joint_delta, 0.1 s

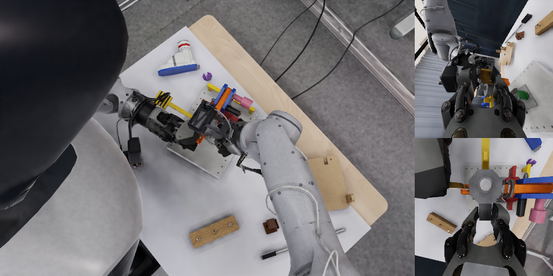R joints -21 -59 -6 -85 -47 -42 32, 342 -10 142, -13 47 -87, 95 31 2, 28. L joints 72 -51 -24 -82 134 34 31, 270 13 198, 30 -95 1, -23 -8 -97, 25. Camera 142 -192 1115, 17 20 -96, 76 -65 0

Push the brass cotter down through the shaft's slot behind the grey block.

R501499501502499502499472 L498497500504499503503475
